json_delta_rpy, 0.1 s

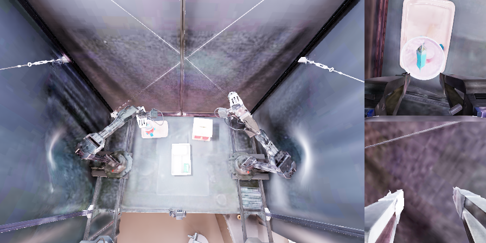R 342 -313 446, 86 5 -51, 43 48 76, 46. L 273 268 199, 9 -6 -99, -98 -19 -7, 42. Camera -202 0 1256, 42 -1 -91, 1 -100 1

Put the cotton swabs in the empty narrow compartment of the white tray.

{"right": {"position": {"x": -0.5, "y": 0.4, "z": -0.3}, "grip": 0.73}, "left": {"position": {"x": 2.5, "y": -0.8, "z": -5.6}, "rotation": {"roll": 1.1, "pitch": 1.2, "yaw": -0.2}}}
